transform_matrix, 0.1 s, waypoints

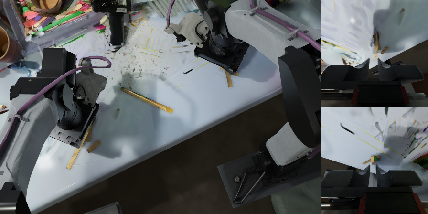R 241 -224 27, 0 0 -100, 68 -74 0, 18. L 199 170 37, -1 -1 -100, -68 -74 1, 27. Camera -1 -1 853, 24 -4 -97, -33 -94 -4
right matrix: 0.736 0.677 -0.002 0.241 0.677 -0.736 -0.004 -0.224 -0.004 0.002 -1.000 0.027; gripper: 0.018
left matrix: 0.736 -0.677 -0.007 0.199 -0.677 -0.736 -0.007 0.170 0.000 0.010 -1.000 0.037; gripper: 0.027

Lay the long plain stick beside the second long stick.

right matrix: 0.742 0.670 -0.018 0.234 0.670 -0.742 -0.010 -0.227 -0.020 -0.004 -1.000 0.025
left matrix: 0.729 -0.684 -0.016 0.198 -0.684 -0.729 0.003 0.172 -0.013 0.009 -1.000 0.034; gripper: 0.026
